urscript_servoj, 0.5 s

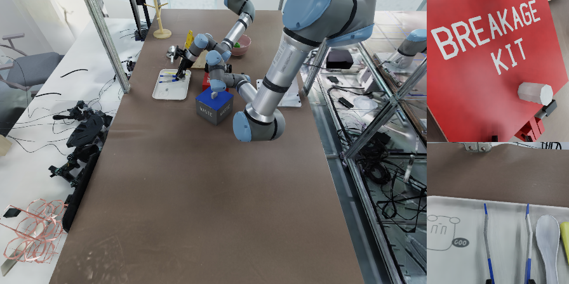R joints 34 -45 68 -58 82 62, 658 -98 51, 57 4 -82, 8 -100 0, 42. L joints -28 -129 -85 -130 -133 -56, 322 -17 98, -29 -50 -82, -42 -70 58, 29. Camera 377 1125 1005, 2 -58 -81, -100 -3 0
servoj([0.5968, -0.7784, 1.1919, -1.0051, 1.4257, 1.0807]) # right
rq_move(134) # right
servoj([-0.4922, -2.2504, -1.4822, -2.2673, -2.3219, -0.9761]) # left
rq_move(169) # left

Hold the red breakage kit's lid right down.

servoj([0.5908, -0.7741, 1.1631, -0.9812, 1.4212, 1.0838]) # right
rq_move(168) # left
